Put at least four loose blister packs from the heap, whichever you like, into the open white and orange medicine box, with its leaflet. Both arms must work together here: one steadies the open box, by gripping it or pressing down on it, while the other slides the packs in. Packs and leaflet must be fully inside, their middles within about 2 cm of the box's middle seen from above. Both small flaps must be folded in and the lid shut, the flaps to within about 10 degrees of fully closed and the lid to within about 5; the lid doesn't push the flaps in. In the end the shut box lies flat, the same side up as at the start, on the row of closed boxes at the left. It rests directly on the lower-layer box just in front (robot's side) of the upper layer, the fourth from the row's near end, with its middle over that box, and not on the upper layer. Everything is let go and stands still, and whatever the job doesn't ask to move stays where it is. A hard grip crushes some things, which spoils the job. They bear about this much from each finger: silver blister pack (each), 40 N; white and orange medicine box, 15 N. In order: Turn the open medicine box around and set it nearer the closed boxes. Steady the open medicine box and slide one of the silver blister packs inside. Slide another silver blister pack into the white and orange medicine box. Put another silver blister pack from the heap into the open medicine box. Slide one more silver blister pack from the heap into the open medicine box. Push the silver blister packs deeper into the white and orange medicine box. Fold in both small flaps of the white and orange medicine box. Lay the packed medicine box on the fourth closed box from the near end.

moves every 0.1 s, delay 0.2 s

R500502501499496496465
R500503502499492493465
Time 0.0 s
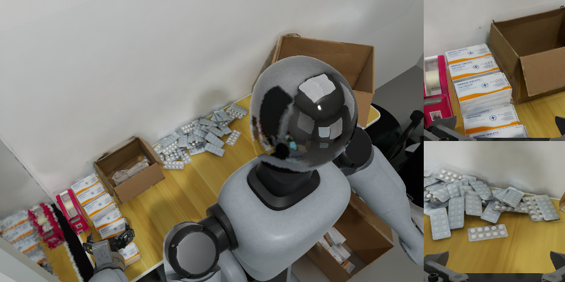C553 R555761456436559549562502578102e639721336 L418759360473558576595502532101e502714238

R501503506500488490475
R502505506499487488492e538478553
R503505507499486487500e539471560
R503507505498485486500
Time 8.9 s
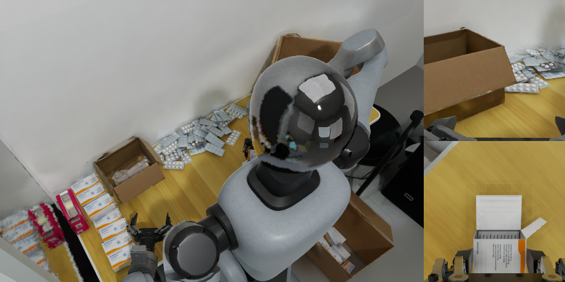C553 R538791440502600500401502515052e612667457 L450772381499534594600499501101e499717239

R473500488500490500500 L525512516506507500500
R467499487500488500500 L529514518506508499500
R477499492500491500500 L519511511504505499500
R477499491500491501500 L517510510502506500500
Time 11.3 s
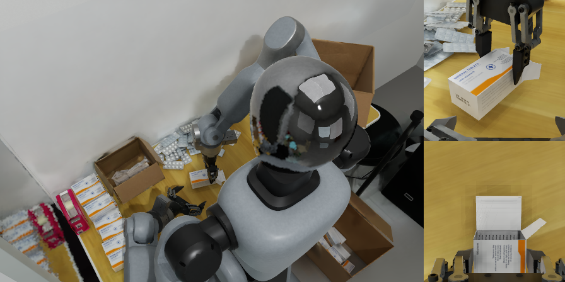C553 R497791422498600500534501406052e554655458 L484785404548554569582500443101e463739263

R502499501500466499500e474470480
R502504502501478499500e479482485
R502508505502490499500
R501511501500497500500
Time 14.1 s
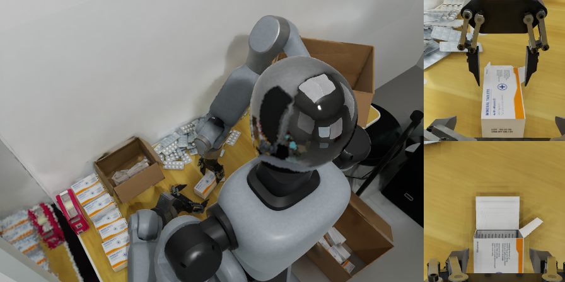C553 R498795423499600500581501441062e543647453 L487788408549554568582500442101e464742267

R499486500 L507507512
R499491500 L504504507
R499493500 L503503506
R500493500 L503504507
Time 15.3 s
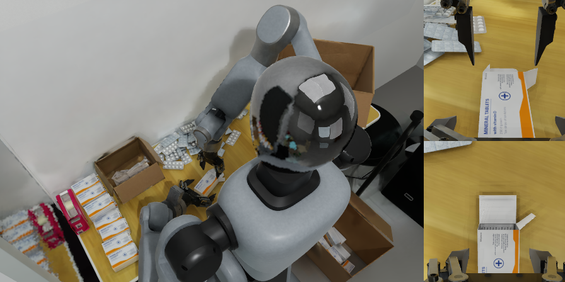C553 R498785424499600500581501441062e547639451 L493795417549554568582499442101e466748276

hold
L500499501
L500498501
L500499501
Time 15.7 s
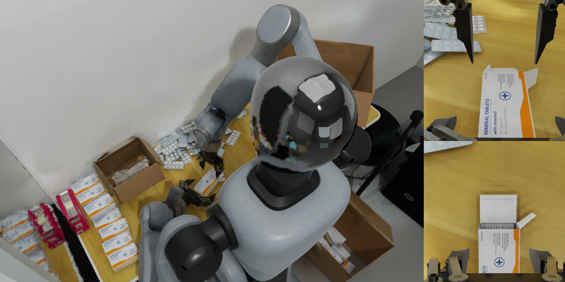C553 R498785424499600501581501441062e548640452 L493795417549554568582499442101e466748276

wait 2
R500500500500514500495 L500499500500500500495
R500500500500528500495 L500499500500500500495
R500502498500538501492e510514509 L500500500500500500492
R499502497499544501492e505509505 L500500500500500500492
R501501500500547500492 L500500500500500500492
R500501501500548500495 L500500500500500500492
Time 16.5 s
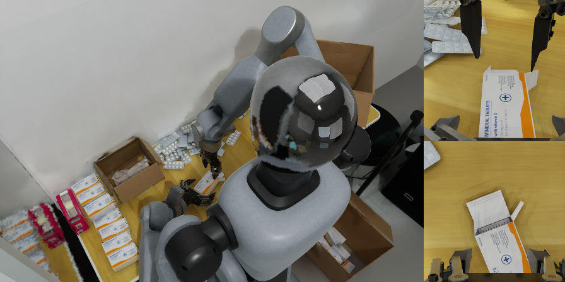C553 R498784423499600501547501412056e551644455 L493795417549554569582500442094e467748276

R499501501500549500500e496499498 L500500500500500500492
R499501502501548499500e497500499 L500500500500500500492
R500501505502545499500 L500500500500500500492
R498501502501546500500 L500500500500500500492
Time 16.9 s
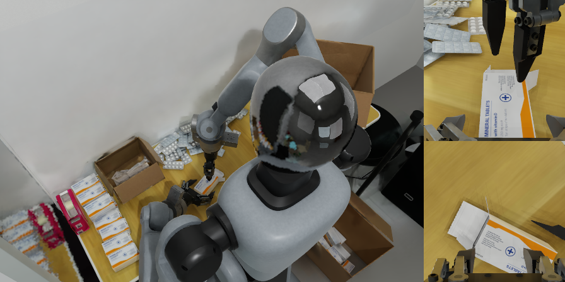C553 R498784421500600500476500403050e552646456 L493795417549554569582500442084e467748276

R500501502500546500500 L500500500500500500492
R499501502500546501500e517523511 L500500500500500500492
R500501501500546500500e518527512 L500500500500500500492
R499501498499546500500 L500500500500500500492
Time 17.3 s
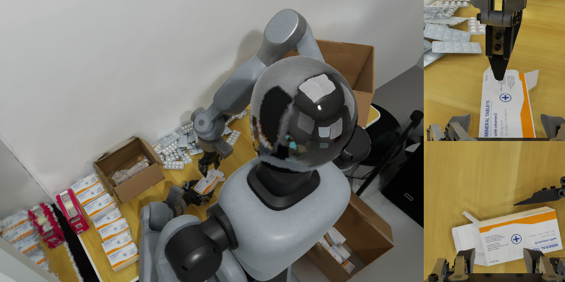C553 R498784422501600501419501441050e554649457 L493795417549554569582500442074e467748276

R498501500500546500500 L500500500500500500492
R500501501500547500500 L500500500500500500492
R499501500500547500500 L500500500500500500492
R500502499500546500500 L500500500500500500492
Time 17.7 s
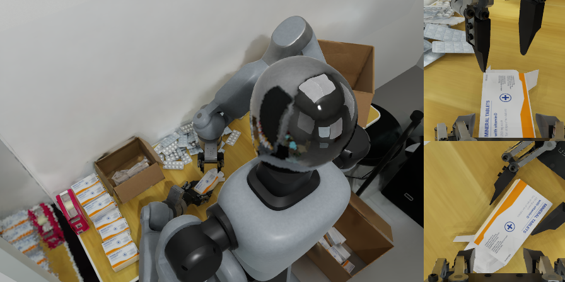C553 R497784422501600500400501508050e559657460 L493795417549554569582500442063e467748276

R501501507503546499500 L500500500500500500492
R503501513504553498500e461444470 L500500500500500500492
R505501515504559497500e470458475 L500500500500500500492
R505501516504562497500e484475485 L500500500500500500492
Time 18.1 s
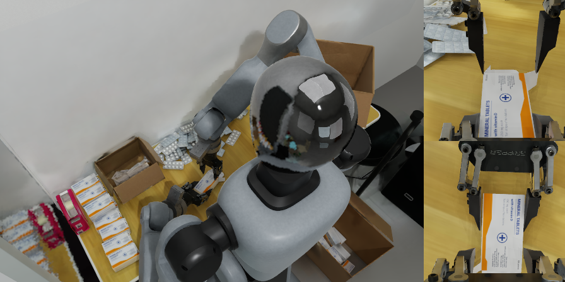C553 R495784418500600495421503561050e554649457 L493795417549554569582500442053e467748276

R507501518504554498500e493483490 L500500500500500500495
R510502519504544499500e498487494 L500500500500500500495
R515506526503530503500 L500500500500500500506
R516508530502516506500
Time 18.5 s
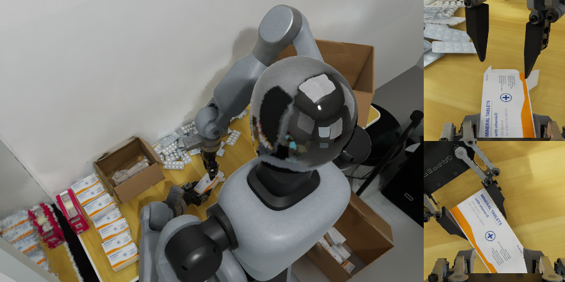C553 R495785422498600497473502596050e550640453 L493795417549554569582500442052e467748276

R519510531501515508500e531501509
R518510531501515509500e531502508
R515507520501509504500
R513507520500510505500
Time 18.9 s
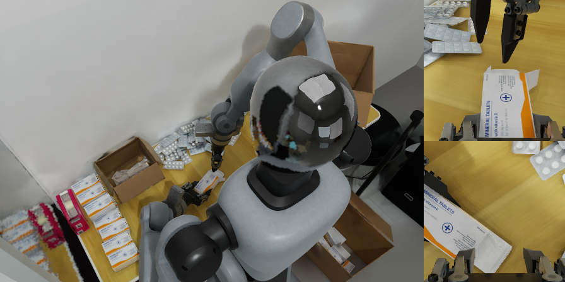C553 R499787434486599502501499600050e559640455 L493795417549554569582500442052e467748276

R513508526500513508500
R516508519500510504500
R513508517501509505500
R511508522501512507500
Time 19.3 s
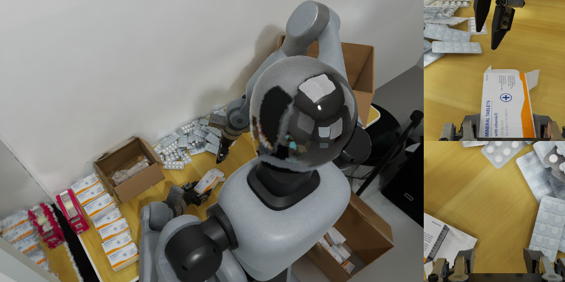C553 R504789444478597505517499598050e571642458 L493795417549554569582500442052e467748276

R516509518500510504500
R510509515500507504500
R507510515500507504500
R508511514500507503500
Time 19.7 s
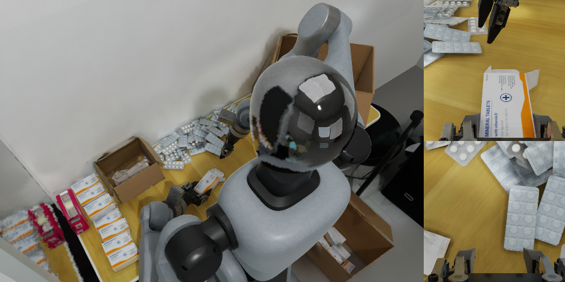C553 R507791452470595510530500595050e579645460 L493795417549554569582500442052e467748276

R506509511500505502500
R504510508
R501510505
R500508503
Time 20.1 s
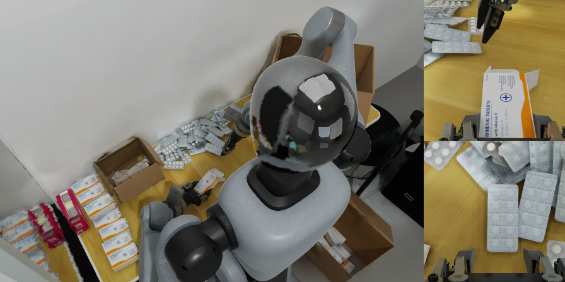C553 R509794457467593512538501592050e583649461 L493795417549554569582500442052e467748276

R499507502
R498507502501500500500
R498507501
R499506501500500500500e501508502
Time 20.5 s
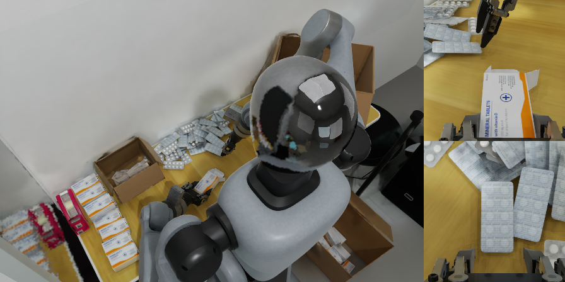C553 R509797458467593513539501592050e583651461 L493795417549554569582500442052e467748276

R499504501e502506501
R501502501
hold
hold
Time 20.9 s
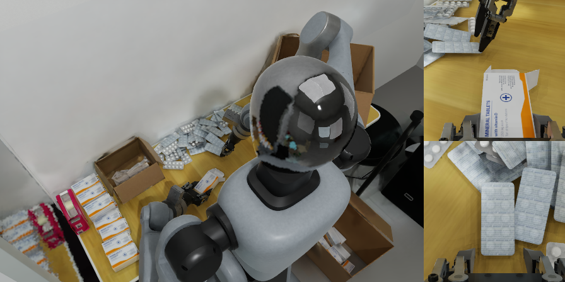C553 R508799458466593513539501592050e582653462 L493795417549554569582500442052e467748276

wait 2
R500504500
R499506500
R498504499
R496504500500499501500
R496505500
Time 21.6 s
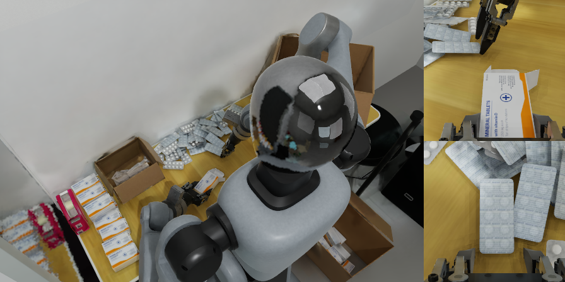C553 R508800458467593513539501592050e582654462 L493795417549554569582500442052e467748276

R498504500
R499502499
R500501499
R501501498
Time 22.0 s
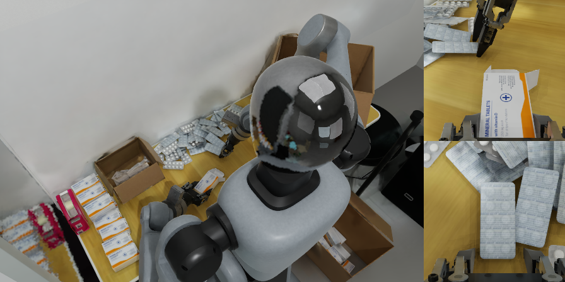C553 R507801458466593513539501592050e581655462 L493795417549554569582500442052e467748276

R501501498
R501501499
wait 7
R501501499500500500494
R501501499500500500494
R502501499500500500487
R502501500500500500487
R502501500500500499487
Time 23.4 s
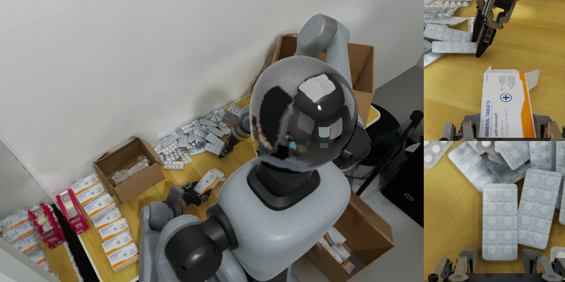C553 R506801458465593513538501592044e581656462 L493795417549554569582500442052e467748276

R502500501500501499492
R502499501500501500493
R502500500500500500494
R502500501500500500494
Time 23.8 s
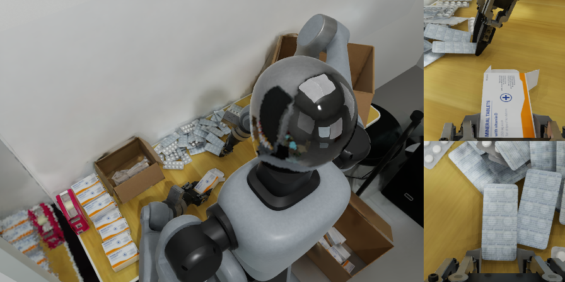C553 R506801458465593513539501592035e581655462 L493795417549554569582500442052e467748276

R503492500500498499504
R503484499500495499500
R500479498501490501500
R500480498501487501500
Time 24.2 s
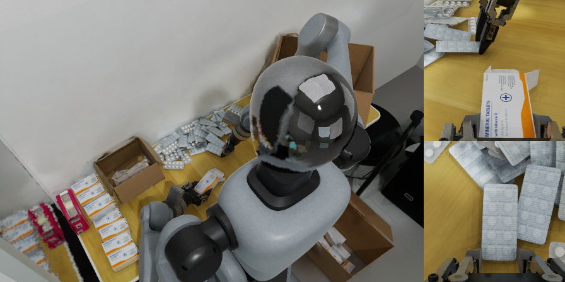C553 R508800457466593512536501593035e582654462 L493795417549554569582500442052e467748276

R503487497500485500500
R502491497500483500500
R504494498501482499500
R503493500501482500500e502492497
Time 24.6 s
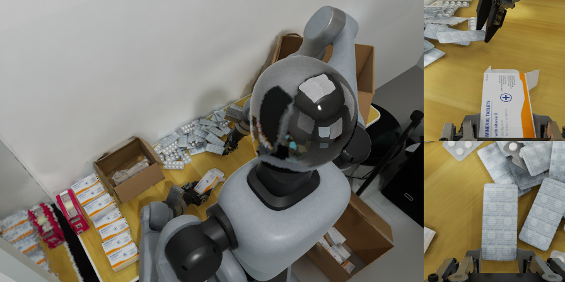C553 R509794455464593504516502599035e584647460 L493795417549554569582500442052e467748276

R502494499501482500500e503494498
R502494500501483500500
R502494499501483500500
R502494500501482500500
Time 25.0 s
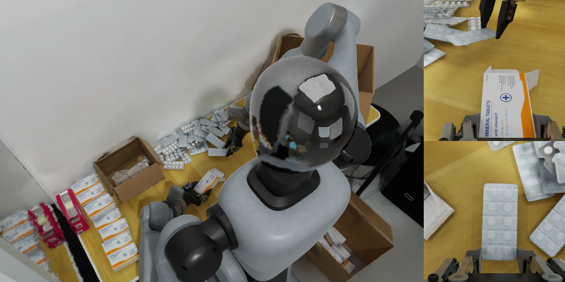C553 R511793452466594495488501599035e584644459 L493795417549554569582500442052e467748276

R502496499500481500500
R501498500501482500500
R502499500501482500500
R502500498501482500500e493500500
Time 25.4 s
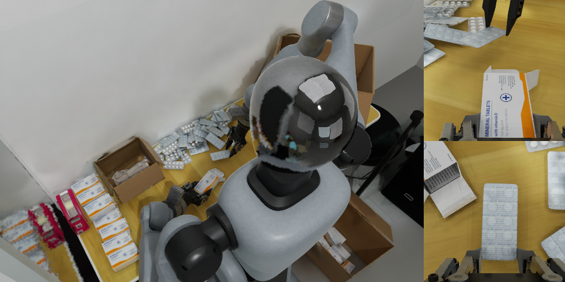C553 R513792450469594485461502592035e580641458 L493795417549554569582500442052e467748276

R502500499501482500500e494501501
R500500496500482500500
R498499499500490500500
R499500499500490500500
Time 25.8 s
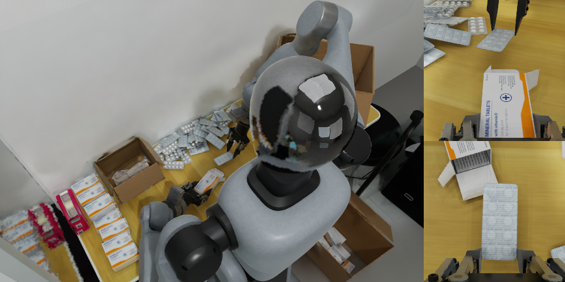C553 R516792448475594478438502578035e577641458 L493795417549554569582500442052e467748276

R501501496500485501500
R500500498501489500500
R500500499500491500500
R500500498500489500500e496502501
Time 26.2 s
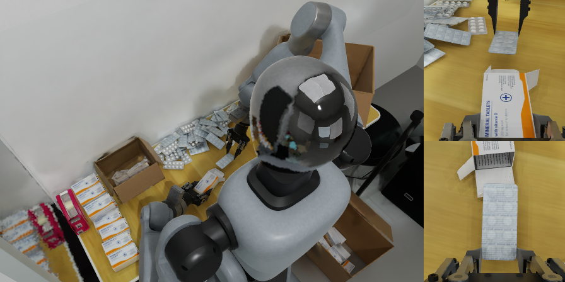C553 R516793446479594474425502566035e573641458 L493795417549554569582500442052e467748276

R500500500501494500500
R496498500
R496498500
R497498500
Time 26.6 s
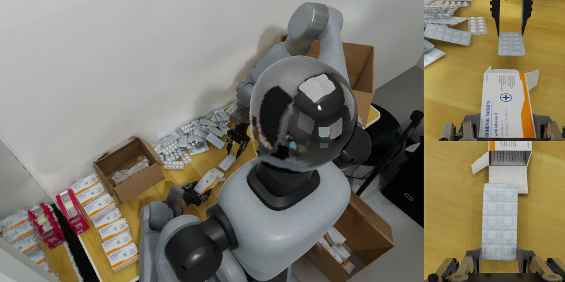C553 R518793446483595473419502558035e571641458 L493795417549554569582500442052e467748276

R497498500
R497498500
R497498500
R498499500
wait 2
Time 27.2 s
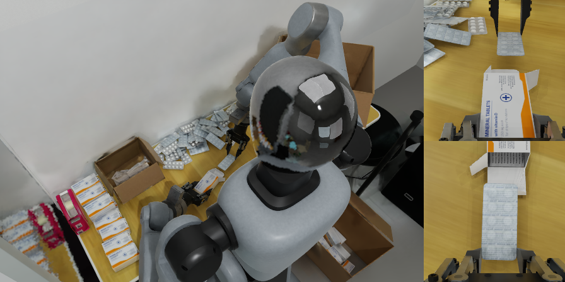C553 R517793446483595473419502558035e570641458 L493795417549554569582500442052e467748276

hold
R497504494505498496500
R493508488510497493500
R490504481505497496500
R493501483
R493502496
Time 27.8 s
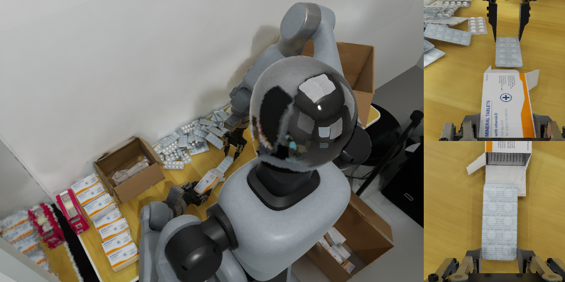C553 R515795443488597480418501557035e565640457 L493795417549554569582500442052e467748276

R490501501
R490501507
R489501508
R496501501
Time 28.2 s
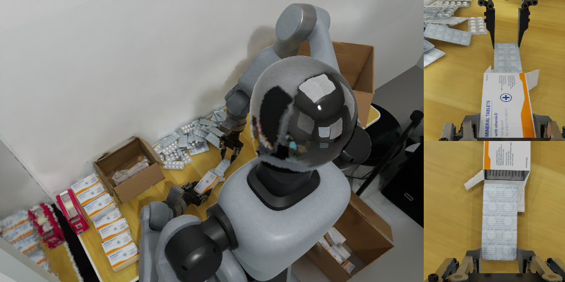C553 R512795442489597480417502556035e562641456 L493795417549554569582500442052e467748276

R503501495e507503503
R501501489e506504503
R494501485
R488500480
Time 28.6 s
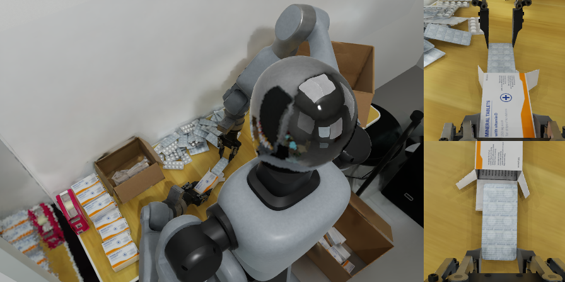C553 R511795442489597481417501556035e562642457 L493795417549554569582500442052e467748276

R486501478
R491501484
R493502486e499507502
R493502486e500509503
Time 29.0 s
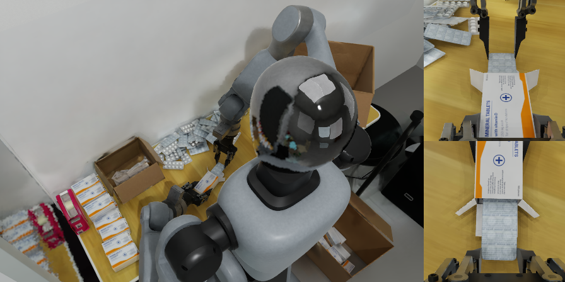C553 R506795435488597481417501556035e560643457 L493795417549554569582500442052e467748276

R492501484
R495501490
R496504492
R497505493
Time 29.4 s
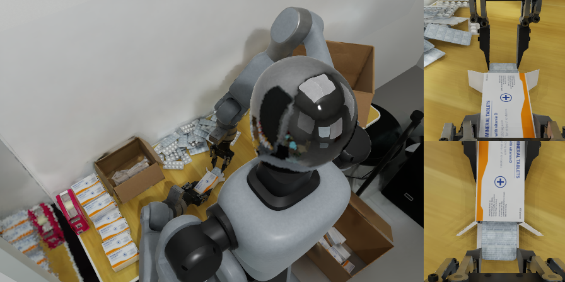C553 R503795431488597480417501556035e559645457 L493795417549554569582500442052e467748276

R497505493e501510503
R497505495e502511504
R497505494
R497505496
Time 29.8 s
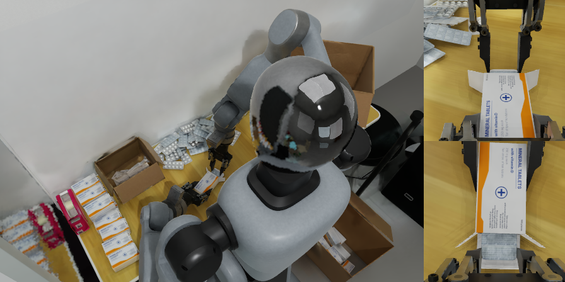C553 R502796428489597480417502556035e558647458 L493795417549554569582500442052e467748276

R497504497
R498503498
Re502505502
Re503504502
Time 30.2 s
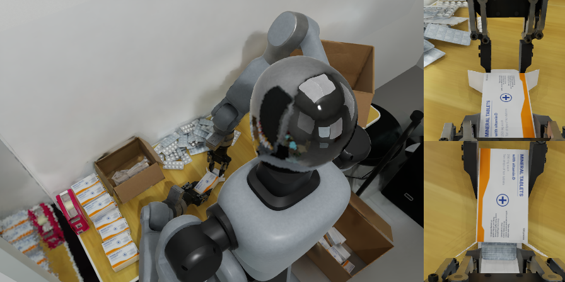C553 R501798427489597480417502556035e558649458 L493795417549554569582500442052e467748276

hold
hold
hold
hold
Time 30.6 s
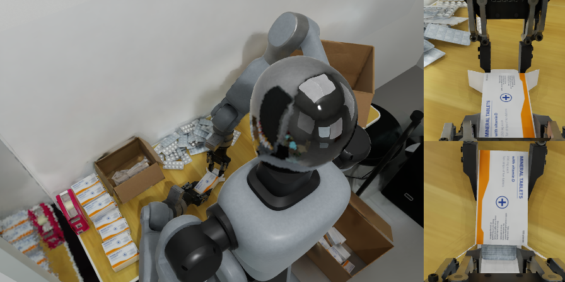C553 R500798426489597480417502556035e558650459 L493795417549554569582500442052e467748276

R501500500500500499514
R500500500500500500512
R499500500500500500508
hold
hold
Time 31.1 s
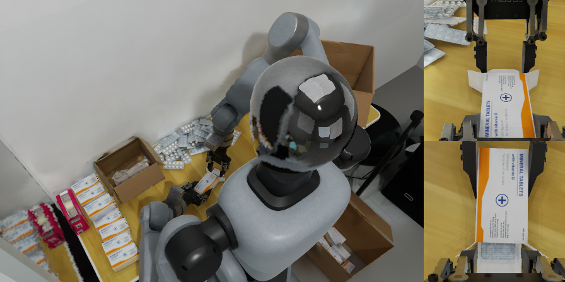C553 R501798427489597480417502556045e558650459 L493795417549554569582500442052e467748276

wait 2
R502489502
R503479505500501500500
R503477510501507502500
R504481512502511503500
R505490512502514503500
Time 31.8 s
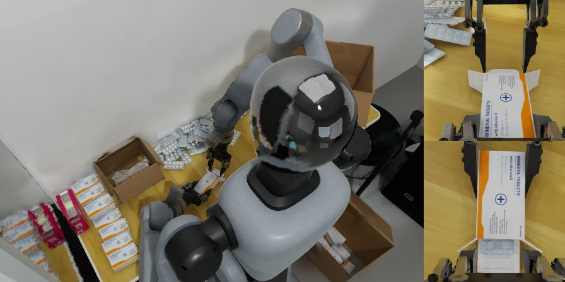C553 R501793428488597481419502558046e561647458 L493795417549554569582500442052e467748276

R504497513503517503500
R504500513502518503500
R504501511502518504500
R504502512502519504500
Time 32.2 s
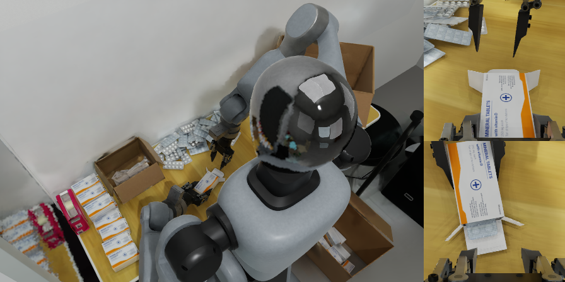C553 R502790435480597488434496575046e571645459 L493795417549554569582500442052e467748276

R505502510501519503500
R504501512502518503500e513504501
R504501511502518504500e508502500
R506502512503518503500
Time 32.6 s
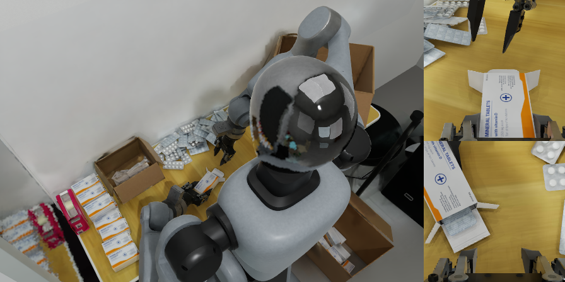C553 R502790441473596498458490590046e580649461 L493795417549554569582500442052e467748276

R506502512502518503500
R504502510502518503500
R504501512502518504500e505506501
R503501511502518504500e502505501
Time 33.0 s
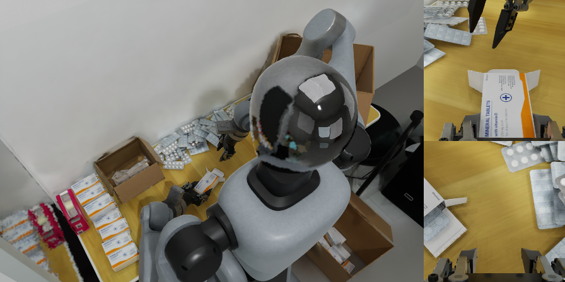C553 R504791448469595511485484598046e584652461 L493795417549554569582500442052e467748276

R506502513503518503500
R503502510502518504500
R504502511501518504500
R503501512502518503500
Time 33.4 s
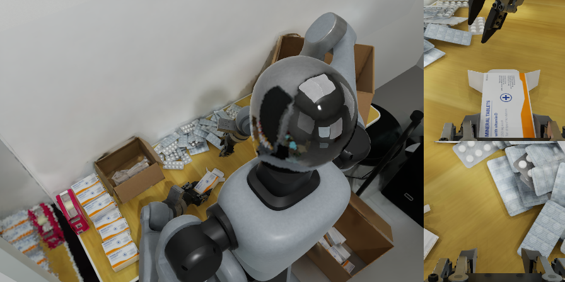C553 R505791454469592523513480597046e586656462 L493795417549554569582500442052e467748276

R503501512502518503500
R502502512502518504500
R503502514503519504500
R502505513502515503500
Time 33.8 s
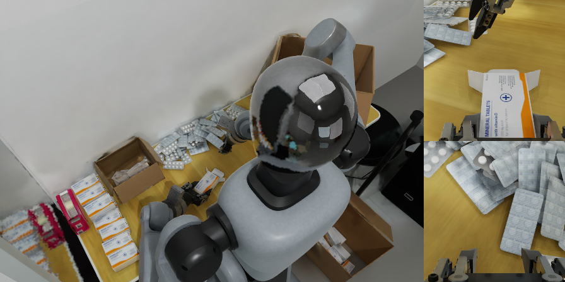C553 R506791460472590534540479589046e587662463 L493795417549554569582500442052e467748276

R500508510501510502500
R500507510501508501500
R499506507501504501500
R498506505
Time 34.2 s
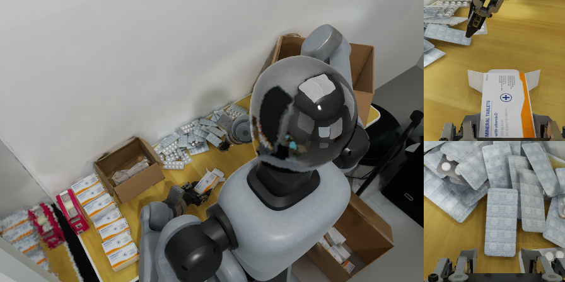C553 R507794465476588542558478579046e586667463 L493795417549554569582500442052e467748276

R499506503e490498501
R499506504e489497501
R500505505501501499500
R500505506
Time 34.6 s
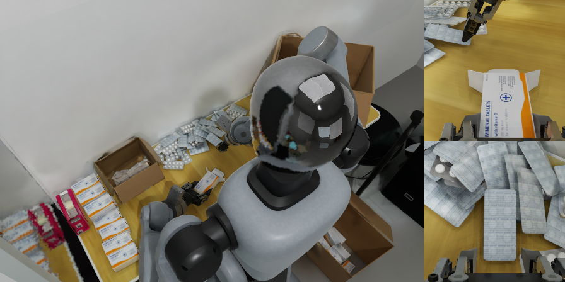C553 R506796466476587542560479577046e584668464 L493795417549554569582500442052e467748276

R500503502
hold
hold
hold
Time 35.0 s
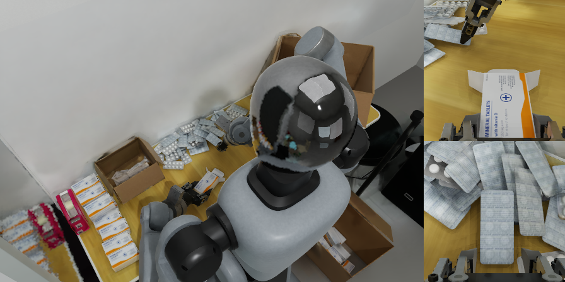C553 R506798468477587543560478577046e582669464 L493795417549554569582500442052e467748276

R501503500500500500505
R502505499499500500505
R501506500
R502506502
R502504502e493497500
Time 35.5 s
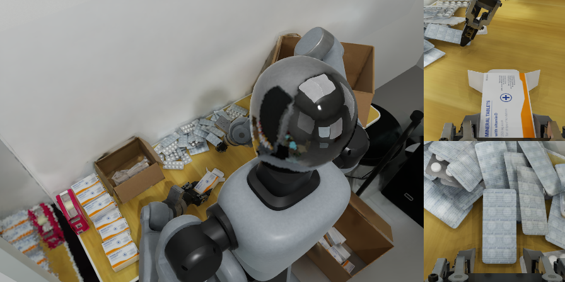C553 R506798467477587543560479577049e581669464 L493795417549554569582500442052e467748276

R501502501e493495500
hold
R501501501
R502501501
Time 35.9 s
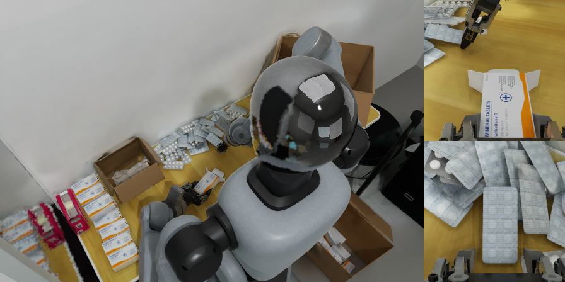C553 R506800468477588542560479577050e580669464 L493795417549554569582500442052e467748276

R502500501
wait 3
R501501500500500500494
R501501500500500500494
R501500500500500500487
R500500500500500500487
R500500500500500500487
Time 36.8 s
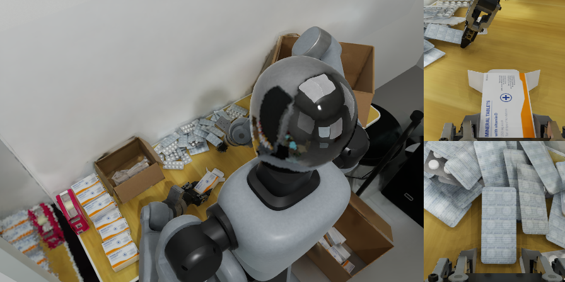C553 R506800468477587543560478577044e580668464 L493795417549554569582500442052e467748276

R499500500500500500492
R499500500500500500493
R499500500500500500494
R499500500500500500494
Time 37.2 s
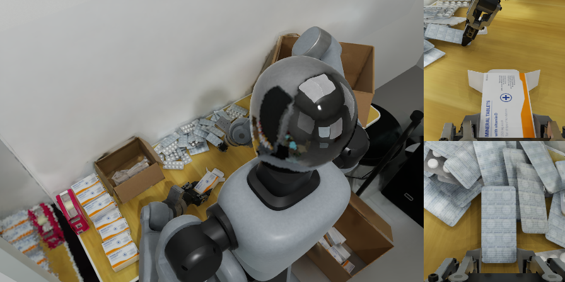C553 R507800468477587543560478577035e580668464 L493795417549554569582500442052e467748276

R500493498500497500504
R501486496499494499500
R502483494498490498500
R501484494499486498500
R503490494498484497500
